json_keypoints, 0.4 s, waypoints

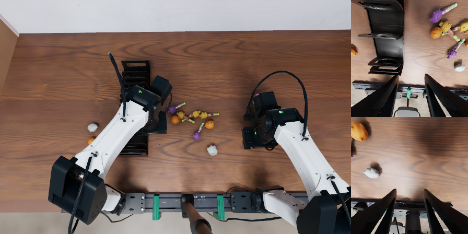R 200 -227 113, -2 1 -100, 3 -100 -1, 49. L 239 122 152, 0 1 -100, 8 -100 -1, 50. Camera 19 36 899, 34 1 -94, 0 -100 -1
{"right": {"points": [201.5, -228.2, 233.2, 198.5, -192.7, 113.5, 200.8, -262.1, 113.0]}, "left": {"points": [239.9, 120.6, 272.4, 242.1, 87.3, 151.9, 236.6, 157.0, 152.9]}}

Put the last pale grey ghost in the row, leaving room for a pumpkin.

{"right": {"points": [217.6, -297.4, 253.3, 221.2, -262.4, 133.3, 217.4, -332.5, 133.3]}, "left": {"points": [219.7, -18.0, 272.4, 225.0, -52.3, 152.3, 212.5, 16.7, 152.5]}}
